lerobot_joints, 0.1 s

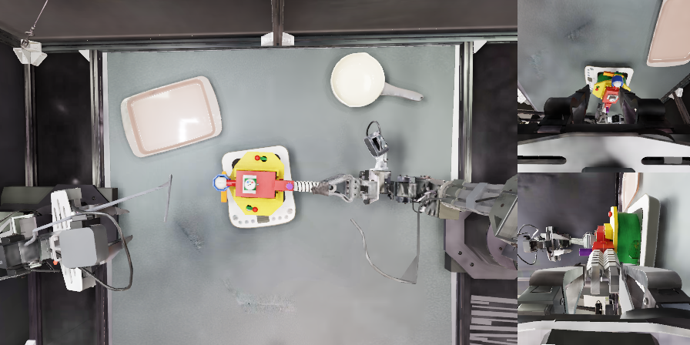R joints -28 29 62 -25 -90 91, 96 -79 98, 5 100 -1, -1 -1 -100, 38. L joints 10 -50 49 1 59 -2, 44 255 240, 7 -52 -85, 99 16 -2, 36. Camera 149 -1 773, -3 6 -100, 0 -100 -6
{"right_j1.pos": -27.9, "right_j2.pos": 28.8, "right_j3.pos": 62.3, "right_j4.pos": -24.8, "right_j5.pos": -90.4, "right_j6.pos": 90.9, "right_grip.pos": 70, "left_j1.pos": 9.6, "left_j2.pos": -50.5, "left_j3.pos": 48.8, "left_j4.pos": 0.9, "left_j5.pos": 58.6, "left_j6.pos": -2.4, "left_grip.pos": 65}

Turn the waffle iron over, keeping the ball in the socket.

{"right_j1.pos": -27.9, "right_j2.pos": 28.8, "right_j3.pos": 62.3, "right_j4.pos": -24.8, "right_j5.pos": -90.4, "right_j6.pos": 90.9, "right_grip.pos": 0, "left_j1.pos": 9.6, "left_j2.pos": -49.7, "left_j3.pos": 49.0, "left_j4.pos": 1.2, "left_j5.pos": 58.4, "left_j6.pos": -2.8, "left_grip.pos": 66}
